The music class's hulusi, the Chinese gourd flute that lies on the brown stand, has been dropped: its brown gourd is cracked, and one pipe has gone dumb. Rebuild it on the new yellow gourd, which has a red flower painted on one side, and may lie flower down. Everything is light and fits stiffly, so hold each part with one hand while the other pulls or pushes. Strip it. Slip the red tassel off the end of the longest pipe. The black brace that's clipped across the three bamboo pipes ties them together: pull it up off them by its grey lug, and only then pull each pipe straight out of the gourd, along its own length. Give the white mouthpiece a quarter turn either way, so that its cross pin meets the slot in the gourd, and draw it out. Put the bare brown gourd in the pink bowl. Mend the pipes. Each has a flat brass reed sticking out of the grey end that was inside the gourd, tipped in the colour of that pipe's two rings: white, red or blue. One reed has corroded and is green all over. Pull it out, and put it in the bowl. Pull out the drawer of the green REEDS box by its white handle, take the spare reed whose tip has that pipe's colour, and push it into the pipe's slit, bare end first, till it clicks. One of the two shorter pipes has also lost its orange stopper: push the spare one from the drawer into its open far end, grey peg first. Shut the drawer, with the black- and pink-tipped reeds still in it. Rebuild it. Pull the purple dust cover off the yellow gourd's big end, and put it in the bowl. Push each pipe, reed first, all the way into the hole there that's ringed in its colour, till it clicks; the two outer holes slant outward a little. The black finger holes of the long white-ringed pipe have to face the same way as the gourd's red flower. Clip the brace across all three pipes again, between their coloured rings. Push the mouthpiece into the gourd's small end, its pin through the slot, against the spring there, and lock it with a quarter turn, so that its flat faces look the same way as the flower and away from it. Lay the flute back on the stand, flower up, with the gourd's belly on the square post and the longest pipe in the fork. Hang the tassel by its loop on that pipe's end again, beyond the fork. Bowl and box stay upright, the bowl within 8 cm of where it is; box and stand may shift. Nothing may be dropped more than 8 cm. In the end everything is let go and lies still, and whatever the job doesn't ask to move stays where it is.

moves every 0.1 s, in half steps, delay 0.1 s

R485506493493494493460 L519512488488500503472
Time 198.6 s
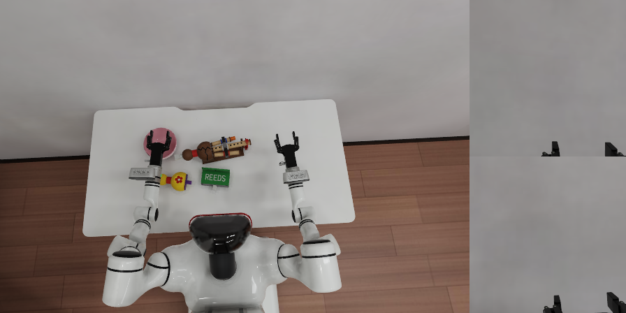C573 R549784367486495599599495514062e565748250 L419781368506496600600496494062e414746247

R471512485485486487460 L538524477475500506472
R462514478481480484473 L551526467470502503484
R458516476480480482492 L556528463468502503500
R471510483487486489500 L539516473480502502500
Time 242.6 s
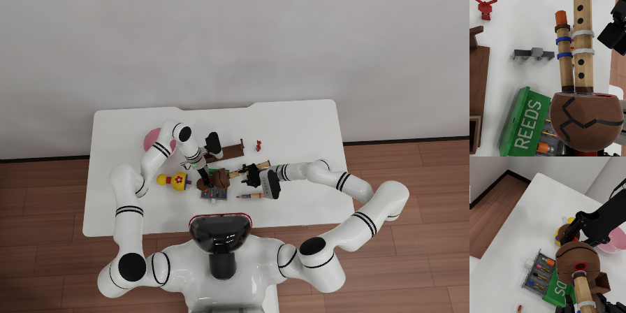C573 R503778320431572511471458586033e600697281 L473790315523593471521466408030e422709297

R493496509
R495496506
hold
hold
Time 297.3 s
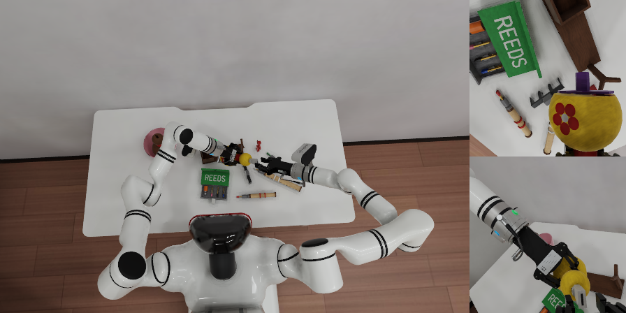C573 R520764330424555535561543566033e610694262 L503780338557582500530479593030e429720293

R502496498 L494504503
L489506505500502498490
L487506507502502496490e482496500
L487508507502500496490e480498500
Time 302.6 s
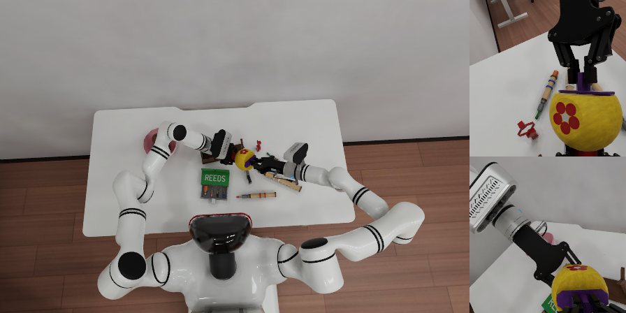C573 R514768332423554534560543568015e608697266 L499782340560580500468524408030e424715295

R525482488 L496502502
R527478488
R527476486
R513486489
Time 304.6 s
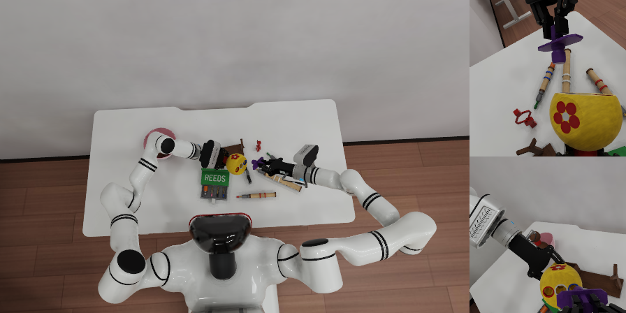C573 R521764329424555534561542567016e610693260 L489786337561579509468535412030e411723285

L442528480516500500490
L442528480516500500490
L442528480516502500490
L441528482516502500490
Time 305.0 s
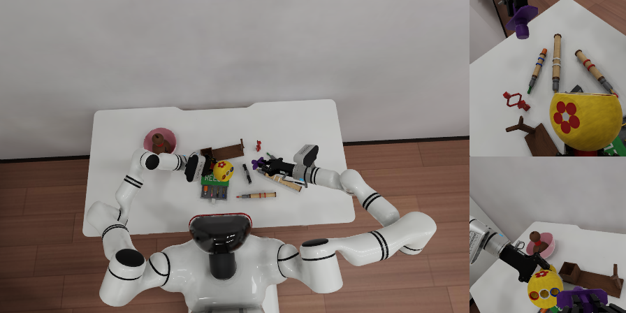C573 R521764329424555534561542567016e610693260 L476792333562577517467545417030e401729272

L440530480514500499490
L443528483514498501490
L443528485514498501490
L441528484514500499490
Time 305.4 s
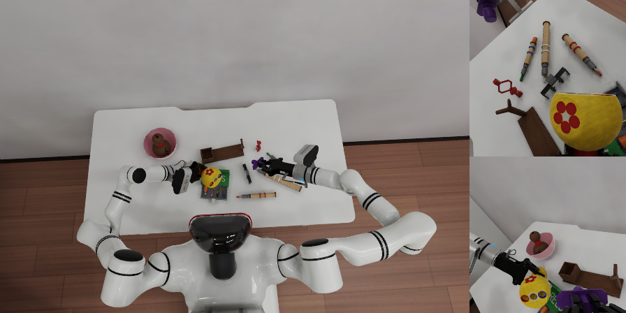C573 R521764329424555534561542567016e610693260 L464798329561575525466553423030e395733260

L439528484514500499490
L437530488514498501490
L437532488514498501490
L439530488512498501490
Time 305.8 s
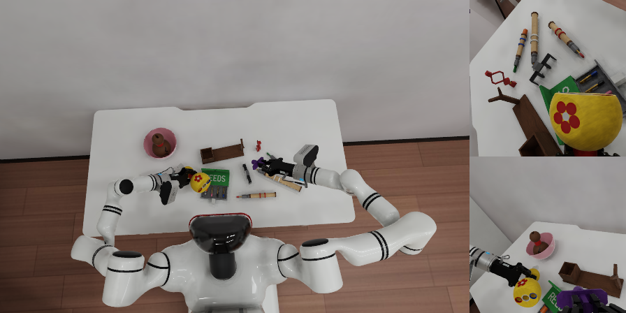C573 R521764329424555534561542567016e610693260 L452804326561572532464562430030e392734249

L438532492512496503490
L440530496512498503490
L450528495510498501490
L466520497506498501490
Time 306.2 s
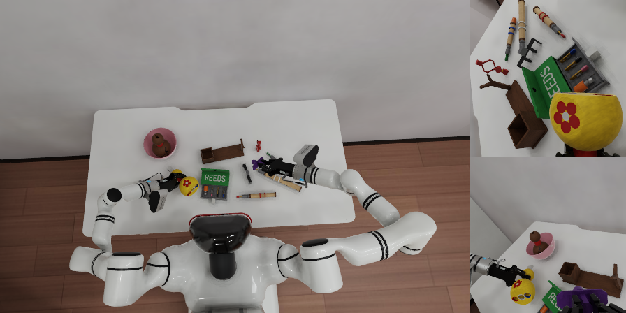C573 R521764329424555534561542567016e610693260 L439811324560570539462567437029e392735243

L478522496504498500490
L486522499
L490522497502498500490
L492516501
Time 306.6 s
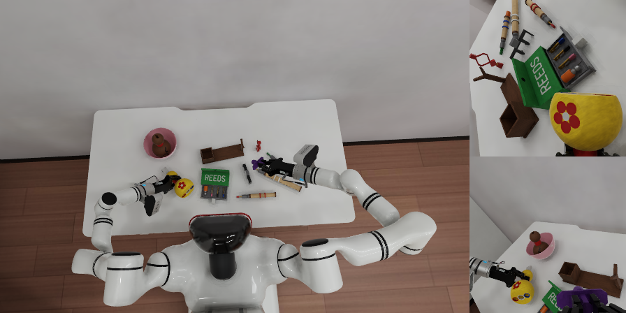C573 R521764329424555534561542567016e610693260 L434815323559569541462569439029e393736242

L496510502
L500510502
L504512502
L504514502
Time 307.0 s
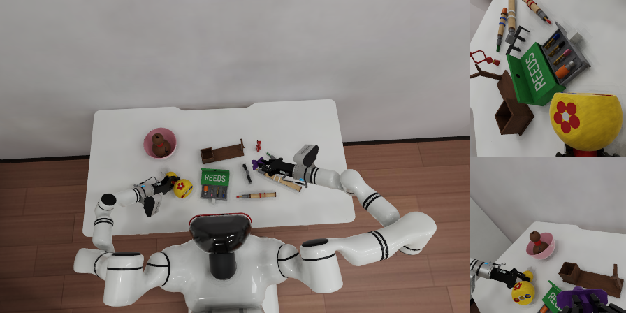C573 R521764329424555534561542567016e610693260 L433818323559569542462569439029e394737242

L504514502
L504508502
L504502502
hold
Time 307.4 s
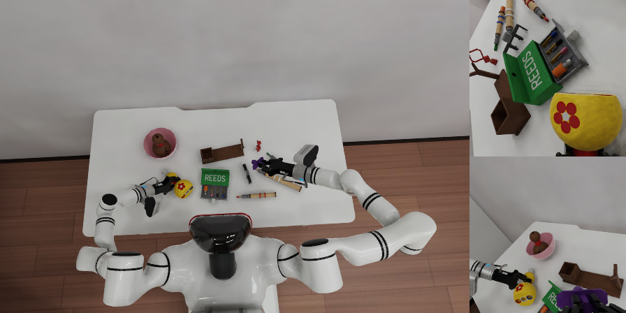C573 R521764329424555534561542567016e610693260 L433820323559569542462569439029e395737244

L504500500502500500520
L502500500502500500520
L502500500502500500517
hold
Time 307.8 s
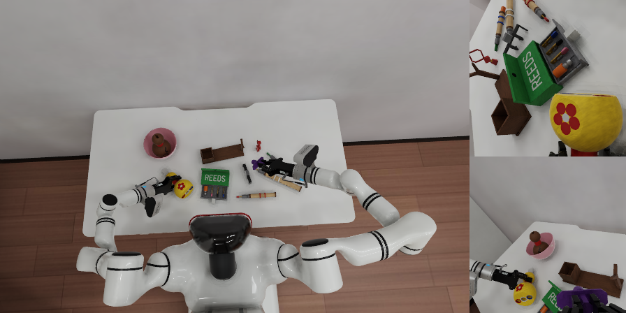C573 R521764329424555534561542567016e610693260 L433820323559569542462570439046e395737243

hold
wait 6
R474494496499494508490 L493490493
R447488489499486516490 L483480488
R433482486498484522490 L477478486
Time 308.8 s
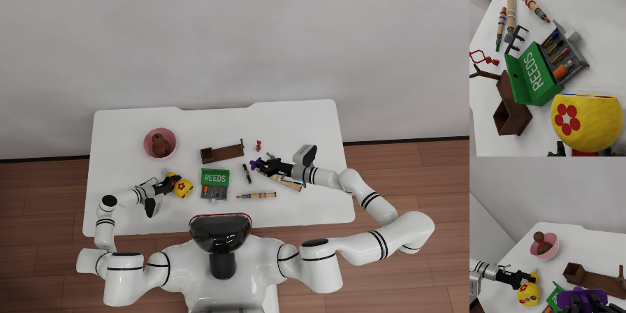C573 R517763328420552531557545569016e609696261 L432819323559569543462570440049e395737242

R431482487498484524490 L479478486
R445486491498488518490 L485484489
R447486491498486518490 L491464487499504494500
R437486486498484520490 L498442484497506486500
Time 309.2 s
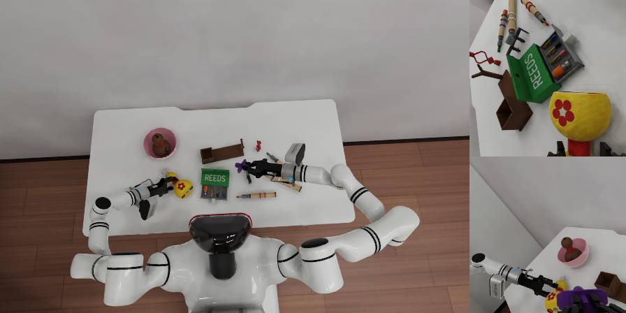C573 R505760325411540521541553574016e606705266 L429814320559568542462570440049e392735239

R445488489496488518490 L497448490497504488500
R449488487496488518490 L507448491497506486500
R445488489498486518490 L519436492496510480500
R443488487496486518490 L518438496496508480500
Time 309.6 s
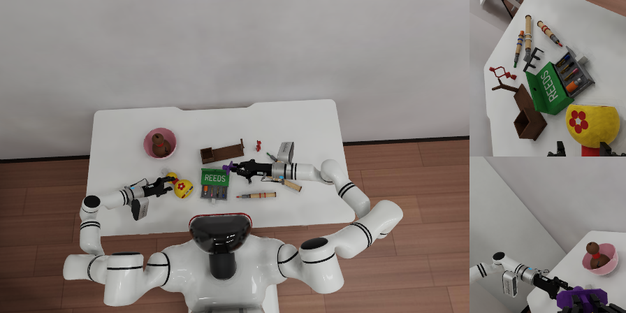C573 R493756322405527512526559577016e600714271 L431802318569562538468573440049e389732239

R443488487496486520490 L518438496496508480500
R439488486498484520490 L523434492496508478500
R443488487496486518490 L520436496496508478500
R443486487496486518490 L519438494496508480484
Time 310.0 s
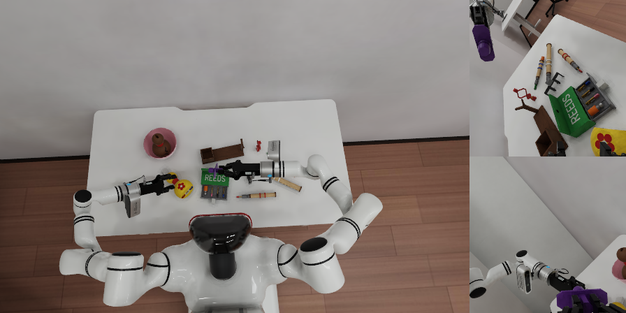C573 R481753319401514501509562578016e590723278 L436789317580550532476576440049e387730244

R441488486498484520490 L521434494496508478484
R443488487498486518490 L519436494498508480490
R451490491497488516490 L518438496496508480500
R455488492497488516490 L521432494496510478500
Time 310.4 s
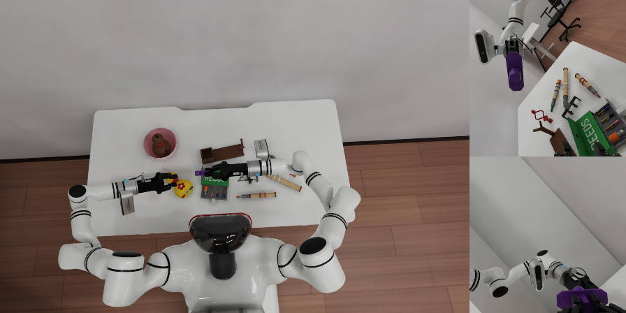C573 R470751316400500490493563577016e578729284 L440776315589538526485578439033e386729248

R459490492497490514490 L521436494498508480500
R476496496499496506490 L519438494498508480500
R492500499 L519440494496508480500
L518448498496506482500
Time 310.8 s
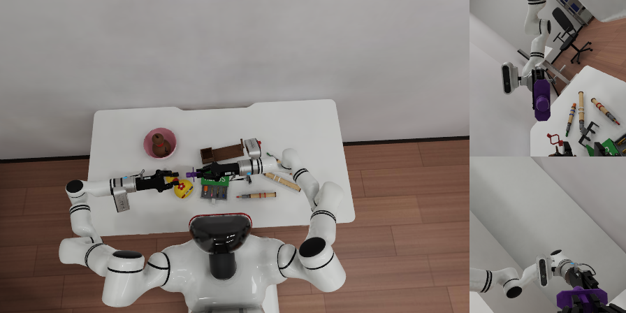C573 R463749315401493485484563576016e568731287 L445763314595524520493578438033e386728252

L514460497497506486500
L510468497499504490500
L508472497499504492500
L508476497499504492500
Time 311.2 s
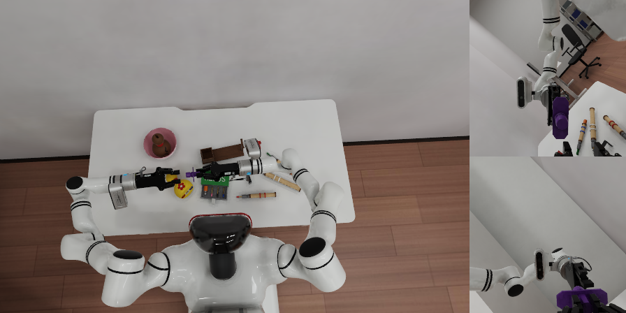C573 R463749315401493485484563576016e568731287 L447755313597516517498577437033e387728255

L508480499499502492500
L506484499499502494500
L504484498
L504484498499502494500
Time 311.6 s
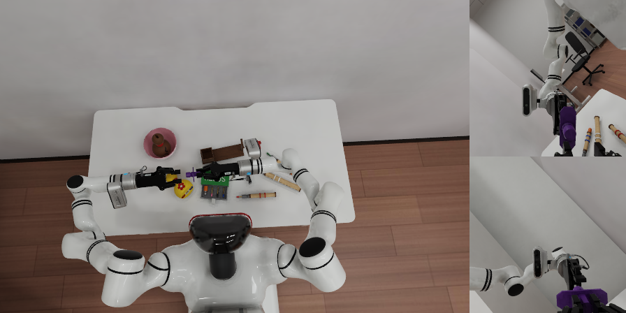C573 R463749315401493485484563576016e569731287 L449751313598511515501577436033e388728256

L504484498501502494500
L504490498
L502494498
hold
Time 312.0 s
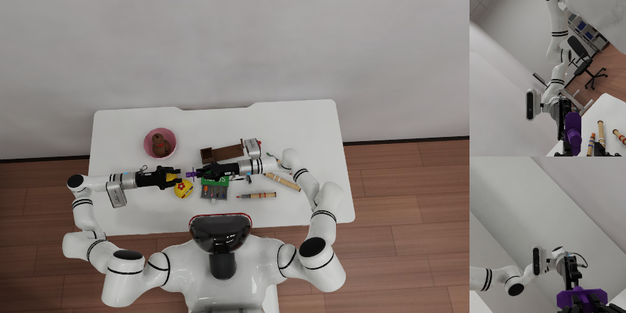C573 R463749315401493485484563576016e569731287 L449749313599509514502577436033e388728256

hold
hold
L516500501
L528500505
L528500505
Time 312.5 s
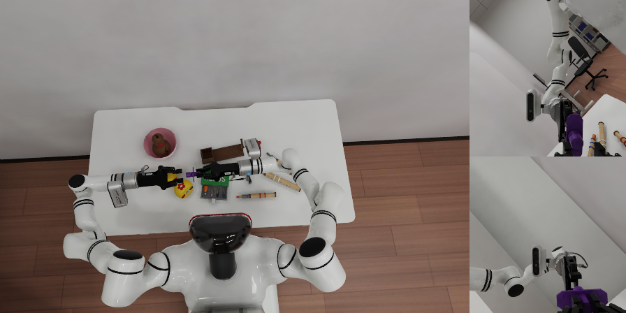C573 R463749315401493485484563576016e569731287 L451748313599508514502577436033e388729256

L516502501
L514504499
L516504501
L516504501
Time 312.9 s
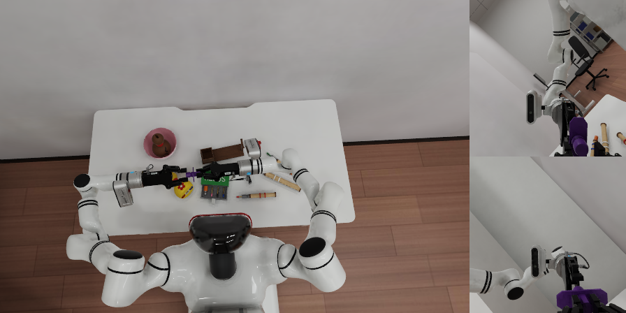C573 R463749315401493485484563576016e569731287 L455748314599508514503577436033e390730255

L514504501
L514504499500502500500
L516504500
L512502501
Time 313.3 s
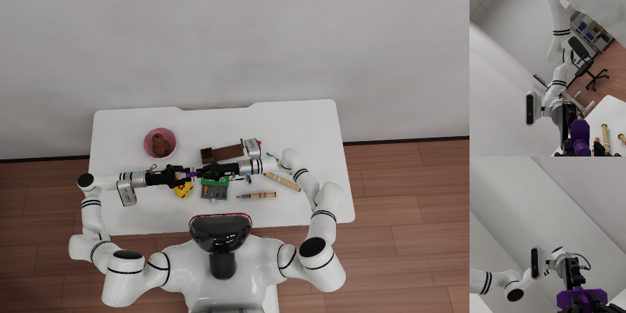C573 R463749315401493485484563576016e569731287 L458749314599508514502577436033e391731255

L506502501
hold
L502502500500500502466
L500502500500500502466
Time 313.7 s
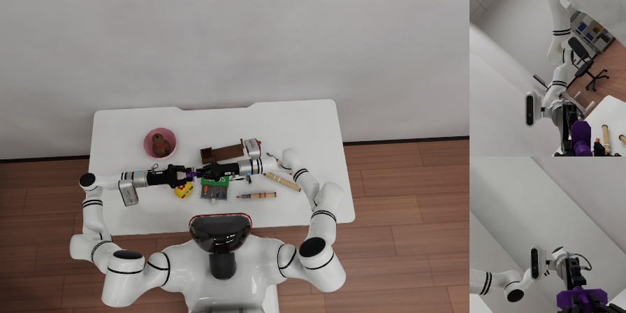C573 R463749315401493485484563576016e569731287 L459749314599508513502577436026e391732255

L500502498500500500480
L500502500500500500482
L500502500500500500482
L500500500500500500482
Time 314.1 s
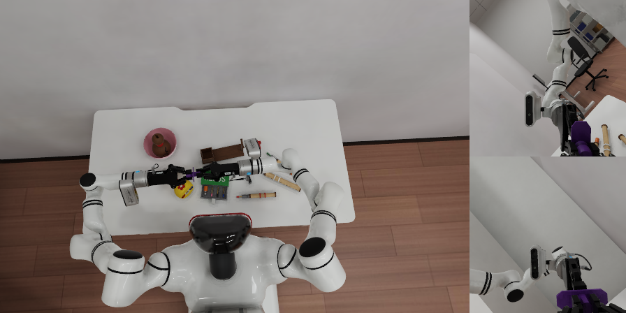C573 R463749315401493485484563576016e569731287 L459749314599508513502577437018e391732255

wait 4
R500500500500500500519
R500500500500500500519
R500500500500500500516
hold
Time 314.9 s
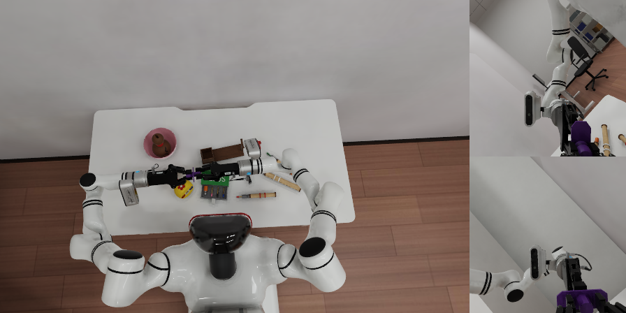C573 R463749315401493485484563576032e569731287 L459749314599508513502577437018e391732255

hold
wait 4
R524502504
R547502508
R563518516501504494500
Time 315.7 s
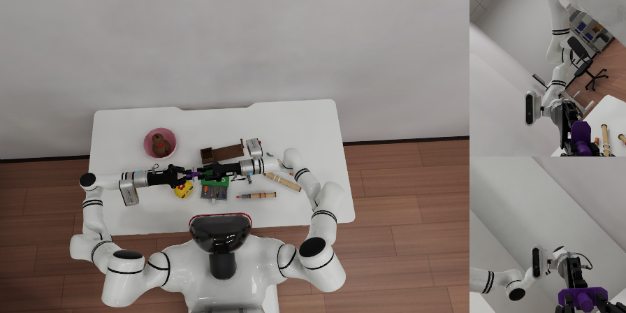C573 R466749315401493485484563576033e570731287 L459749314599508513502577437018e391732255

R563528518503506490500
R553528515505506488500
R549534513505506484500 L495506506503496506490
R551542515508508483500 L493512513507492511490
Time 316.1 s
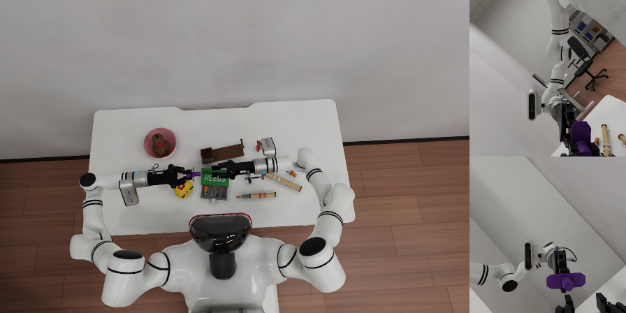C573 R478754318401500488491563577033e576728285 L459749314599509514502578437018e391732254

R555546517508510481500 L488516517509490513490
R533528509505506486500 L491510509505494509490
R533528509505506486500 L489512511507492511490
R545538512508508483500 L486520519510488517490
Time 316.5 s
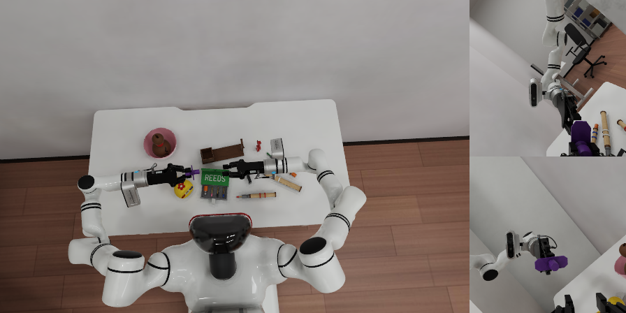C573 R487762321401512494502559580033e583726283 L458751317597515520500581441018e390732251

R557548517508512479500 L486522523510488519490
R533528509505506488500 L491512513507492511490
R533528509505506488500 L489512513507492511490
R545540514506508482500 L486518519508490517490
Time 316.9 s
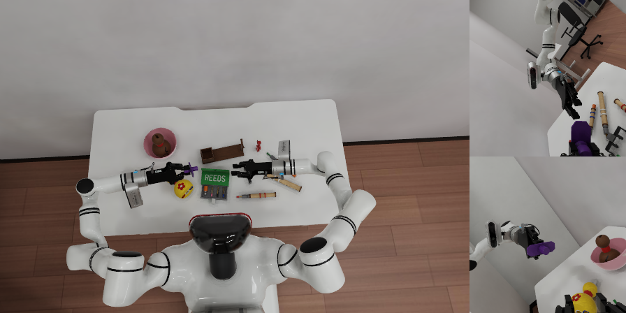C573 R496769323403523501514555583033e588723279 L456755320593523527495584446018e390732247

R559548518508510479500 L486518521510488519490
R533528509505506488500 L491512513507492513490
R533528509505506488500 L491512513507492513490
R545538512508508483500 L486518519510490517490
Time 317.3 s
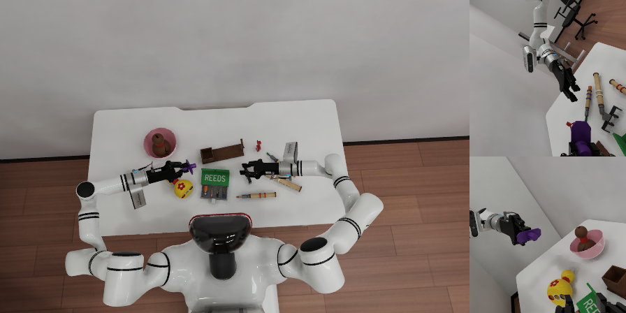C573 R504776326406533507524549584033e592721277 L454758324588531535490586450018e390733243

R559548518508510479500 L484520521512490519490
R533528509505506488500 L493510511507494511490
R533528509503506488500 L493510511505494513490
R547538514506508482500 L488518519508490519490
